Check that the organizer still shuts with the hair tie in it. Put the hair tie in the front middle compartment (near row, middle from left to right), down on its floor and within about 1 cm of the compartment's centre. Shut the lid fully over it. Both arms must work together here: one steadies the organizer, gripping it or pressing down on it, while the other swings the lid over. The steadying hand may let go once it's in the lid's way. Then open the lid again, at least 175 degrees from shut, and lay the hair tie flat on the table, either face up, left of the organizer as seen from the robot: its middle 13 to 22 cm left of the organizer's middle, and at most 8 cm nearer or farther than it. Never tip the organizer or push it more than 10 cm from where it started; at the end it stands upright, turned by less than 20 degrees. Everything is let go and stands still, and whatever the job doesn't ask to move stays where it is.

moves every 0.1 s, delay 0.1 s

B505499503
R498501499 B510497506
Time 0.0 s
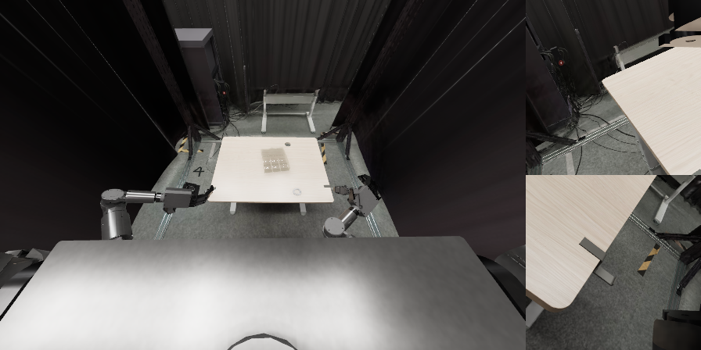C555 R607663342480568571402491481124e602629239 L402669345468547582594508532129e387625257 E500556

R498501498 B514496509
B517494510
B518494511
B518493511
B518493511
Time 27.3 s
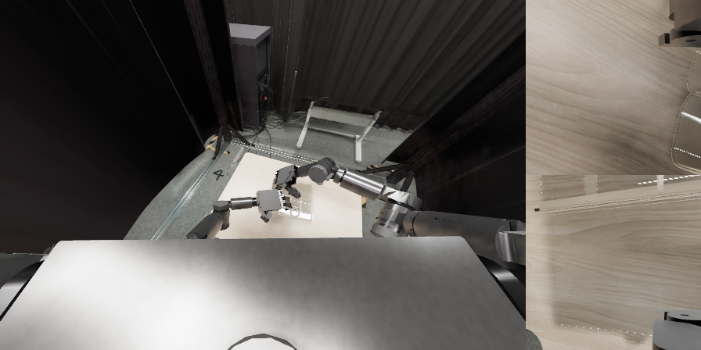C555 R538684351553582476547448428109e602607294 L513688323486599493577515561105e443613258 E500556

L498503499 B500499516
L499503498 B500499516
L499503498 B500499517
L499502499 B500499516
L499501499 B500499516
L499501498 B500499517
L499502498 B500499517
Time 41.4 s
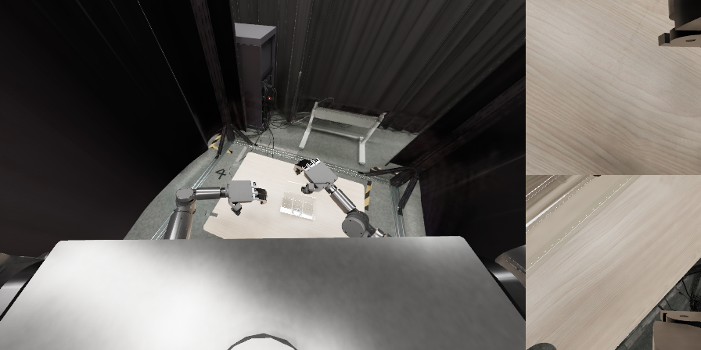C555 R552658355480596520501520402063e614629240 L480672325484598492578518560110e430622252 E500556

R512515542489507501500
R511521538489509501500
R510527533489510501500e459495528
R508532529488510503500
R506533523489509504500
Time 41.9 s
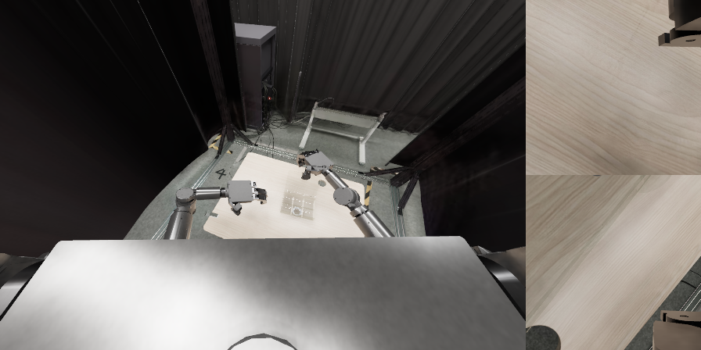C555 R559672375479598501483498401063e596628256 L480672325484598492578518560110e430622252 E500556

R506534519490509502500
R504531513491508502500
R503531506492507503500
R502529504494506503500
R503531501494506502500
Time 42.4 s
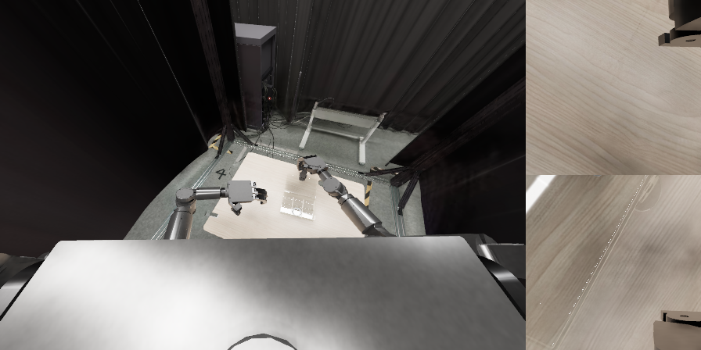C555 R560690380474596488470480407063e589623267 L480672325484598492578518560110e430622252 E500556

R501509500496501500500
R498486501499497500500
R494475492500493501508
R491467485500488501508
R486477464503483501508
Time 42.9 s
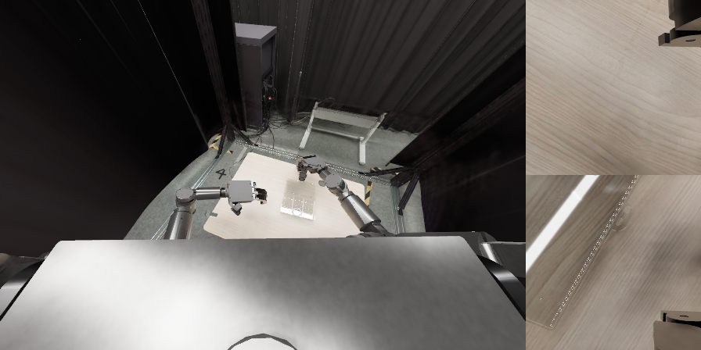C555 R559683378474595483479477405068e592623265 L480672325484598492578518560110e430622252 E500556

R484489446506479501506
R483494434506476501508
R483492436507476501507
R490497458503485501500e561492493
R490497455503485501507e528496485
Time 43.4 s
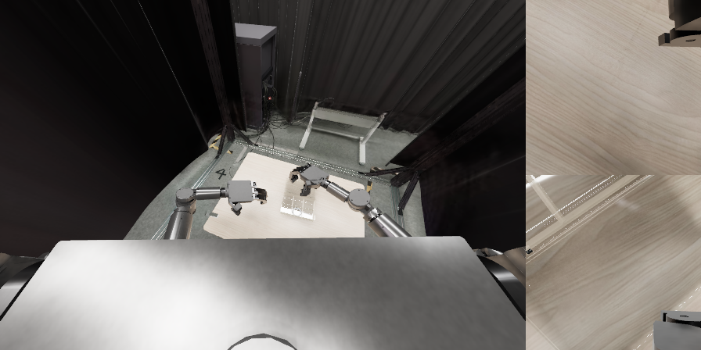C555 R551679349479596484516487402078e616628249 L481672325484598492578518560110e430622252 E500556

R483492440507478501506
R480490441504479504506
R485493450505482502505
R490495465503487501505
R493497477501492501500
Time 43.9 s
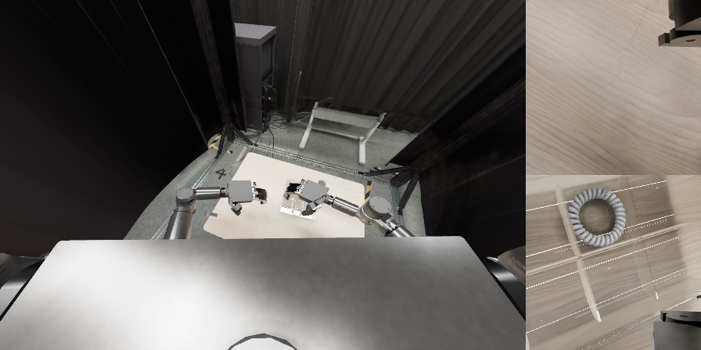C555 R543675322482598488549498413087e622627240 L481672325484598492578518560110e430622252 E500556

R497499490501496500500
R499500498
hold
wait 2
R499503505504502501500 L505501496503505500500
R498505511508503502500 L511501493506509499500
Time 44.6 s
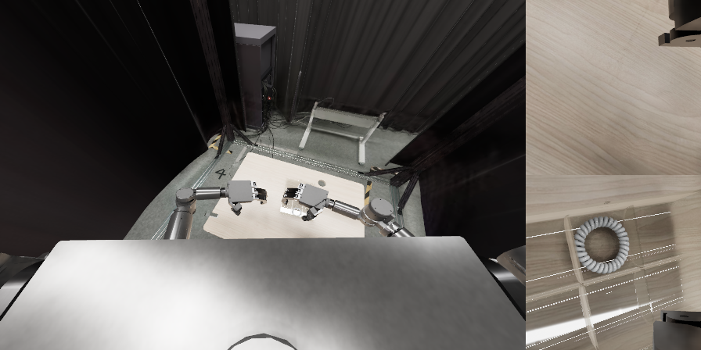C555 R543675322483598493551503414088e620628239 L481672324484598494579517559110e430622252 E500556

R495509520512505504495 L520502487510515498500
R493512527516507505495 L527502482514520498500
R492509520511505506500 L529502479515522498500
R493506514507504505500 L530503479516523498500
R496502508504502502500 L530503479516523498500
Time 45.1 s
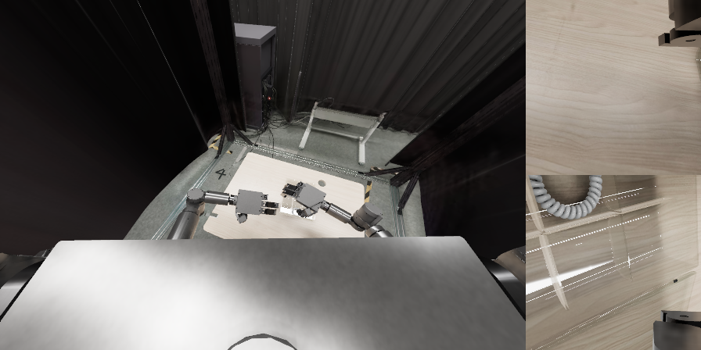C555 R541681332477596517542525413082e606630239 L495673315491596526596501528110e429621254 E500556

R499499501 L530502479517523498500
L530502479517523498500
L530503479516523498500
L529502480515522498500
L528502482515521498500
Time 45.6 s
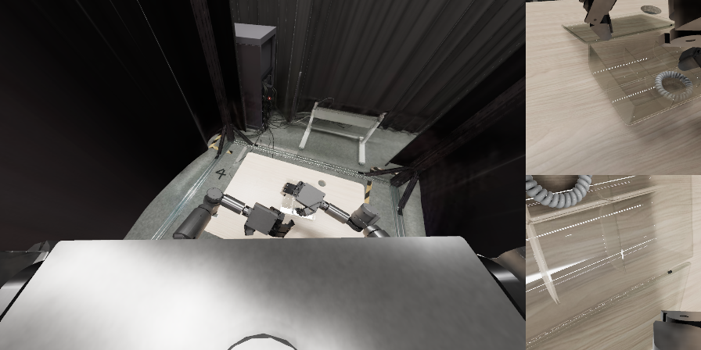C555 R540680333476596517541526413082e604630241 L512675304513583555599495484110e430618261 E500556

L521502486512516499500
L514500491508511500500
L507500495504505500500
hold
hold
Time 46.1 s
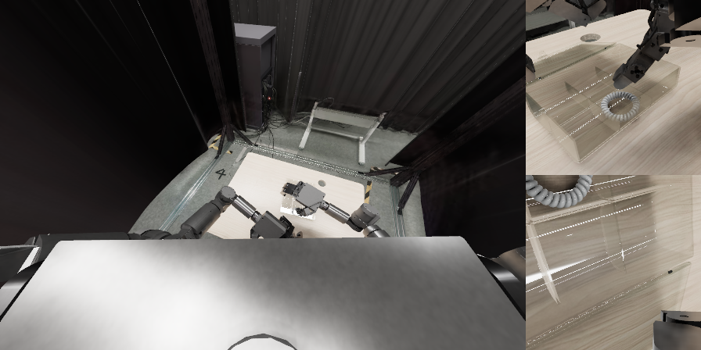C555 R540680333476596517541526413082e603630240 L519675300524574562594498466110e432614266 E500556

hold
hold
R503501501500505502500
R506501501500509503500
R511501501499516506509
R516501502498523508509
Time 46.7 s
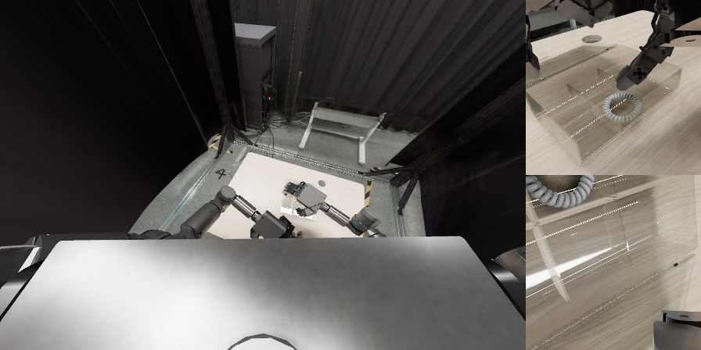C555 R543680333474594521528528408087e597630235 L519675300524574562594498466110e432614266 E500556

R516502501498526509514
R516502501498526510512
R517502502498527511514
R517502502498527510511
R517501502498526510514
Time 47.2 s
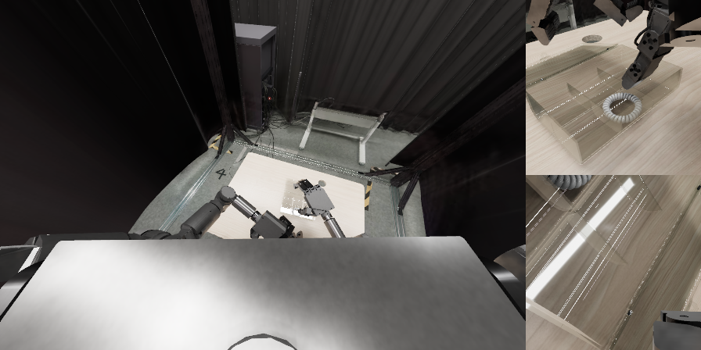C555 R554682335472591532475525407108e578626226 L519675300524574562594498466110e432614266 E500556

R516501502499525510511
R511501501499518507508
R506500502499512505505
R504501501499506502500e499500500
Re504502497
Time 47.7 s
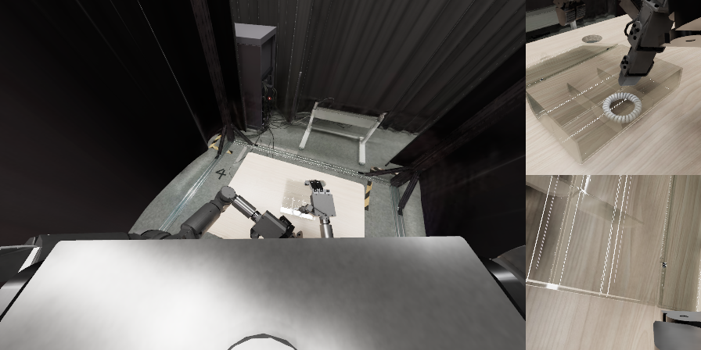C555 R559682336473588539446519418121e565621228 L519675300524574562594498466110e432614266 E500556

hold
hold
hold
R500502499498502497500
R500505499496503494500
R499507499495505493500
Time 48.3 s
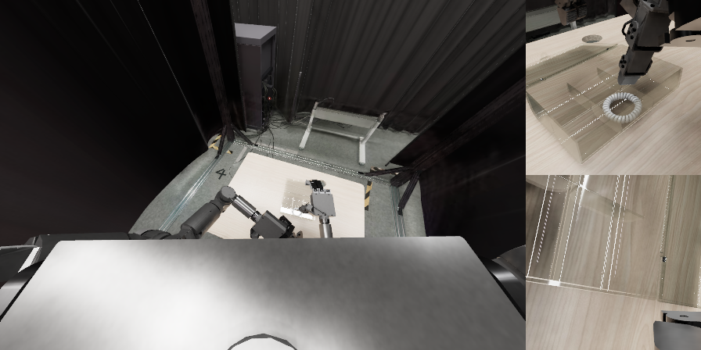C555 R559683335478590537445520419121e565620228 L519675300524574562594498466110e432614266 E500556

R499508499494506492500
R499508499496503495500e500500499
R499507499e510507499
R500507499
R501507500
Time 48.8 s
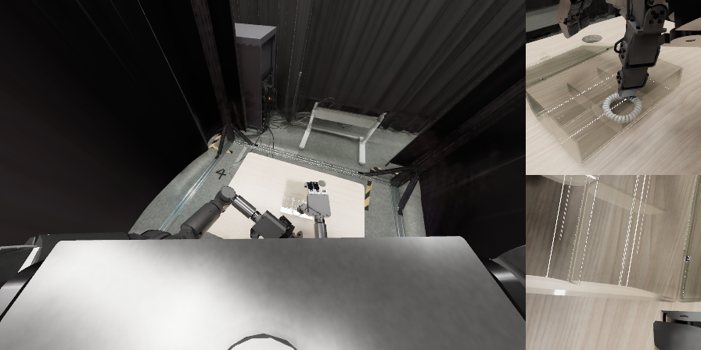C555 R559688334487594532442519421121e563619228 L519675300524574562594498466110e432614266 E500556

R501503501
R500501500
hold
hold
hold
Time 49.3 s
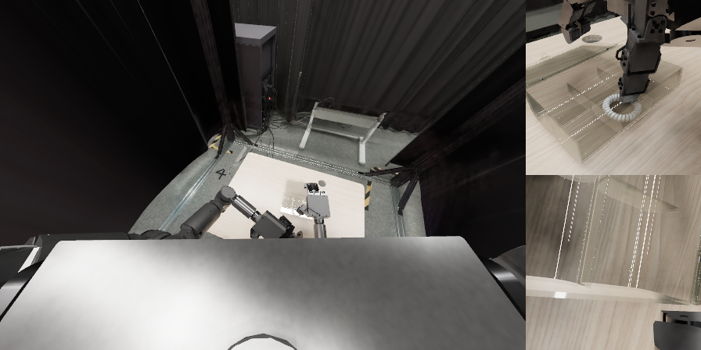C555 R559689334487594532442519421121e564620229 L519675300524574562594498466110e432614266 E500556

R500501500
R500502500
hold
R500501501
hold
hold
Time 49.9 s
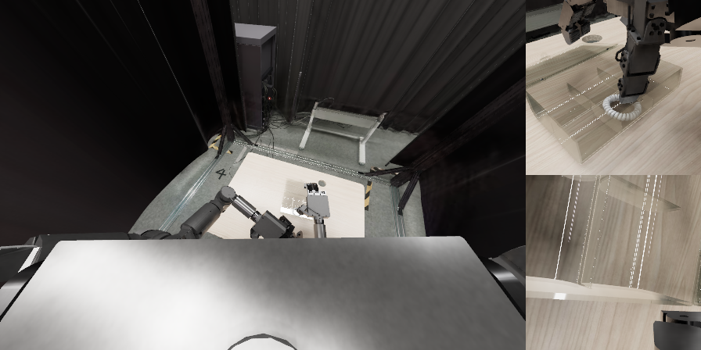C555 R559689335487594532442519421121e564620230 L519675300524574562594498466110e432614266 E500556

R497501501
R495500502
R494502502
R495504502
R495505502
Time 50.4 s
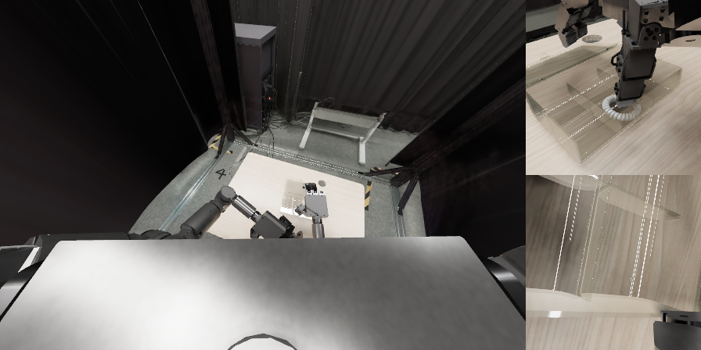C555 R556690335487594532442519421121e564620232 L519675300524574562594498466110e432614266 E500556

R497504502
R496503501
R497501501
hold
hold
